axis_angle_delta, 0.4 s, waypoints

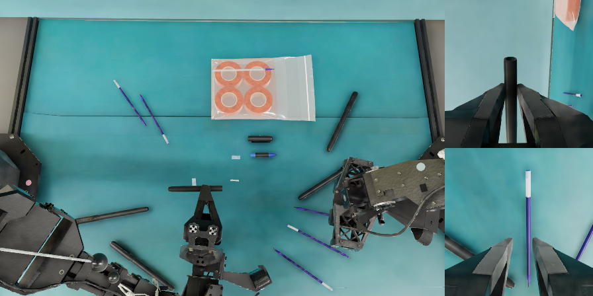R -48 -209 34, 0 0 -100, -98 22 0, 16. L -31 33 103, 99 -10 1, 1 3 -100, 9. Camera -167 7 801, 30 0 -95, 1 -100 0

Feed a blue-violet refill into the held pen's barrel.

right position: -0.2 -0.5 -0.4; rotation: -0.66 -0.33 0.67 1.5; gripper: 1.6
left position: 0.0 0.0 0.0; gripper: 0.0
